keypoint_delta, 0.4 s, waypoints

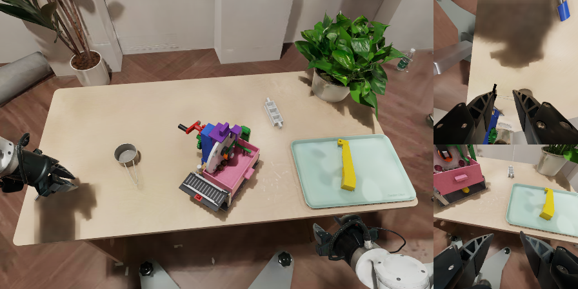R 288 729 211, -15 72 67, 96 -4 26, 50. L -388 694 323, 44 89 12, -51 14 85, 30. Camera 816, 0 85 53, 100 0 0

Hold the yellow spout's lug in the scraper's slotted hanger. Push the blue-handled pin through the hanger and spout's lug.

R555466612530534472543545425 L400522487431511512464518544
